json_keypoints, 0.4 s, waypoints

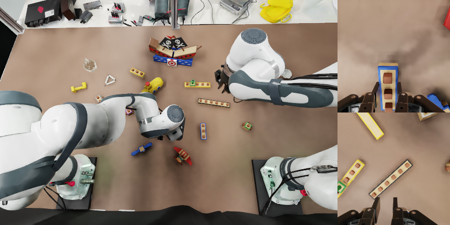R 382 -229 199, 0 -1 -100, -79 -62 0, 24. L 209 92 34, 4 26 -96, -99 15 1, 31. Camera 10 0 946, 31 4 -95, 1 -100 -4
{"right": {"points": [381.9, -228.7, 318.7, 399.1, -215.7, 198.6, 364.3, -243.0, 198.8]}, "left": {"points": [205.1, 60.8, 150.2, 184.2, 96.2, 34.6, 234.4, 88.4, 34.4]}}

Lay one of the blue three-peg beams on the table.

{"right": {"points": [381.7, -228.8, 318.7, 399.2, -215.6, 198.6, 364.1, -243.1, 198.7]}, "left": {"points": [206.0, 58.3, 137.9, 200.7, 90.5, 22.0, 220.7, 87.4, 22.0]}}
